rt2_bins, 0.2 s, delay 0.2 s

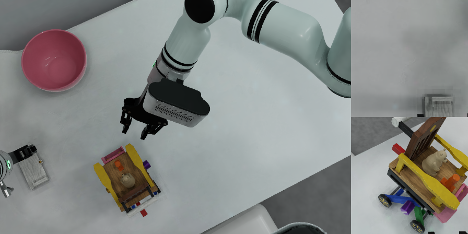R 357 24 145, -17 54 -83, 66 68 31, 32. L 434 274 76, 26 1 -97, 2 -100 0, 55. Camera 171 35 949, 21 -11 -97, -47 -88 0

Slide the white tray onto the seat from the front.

0 128 128 128 128 128 128 127 132 128 117 128 128 128 26
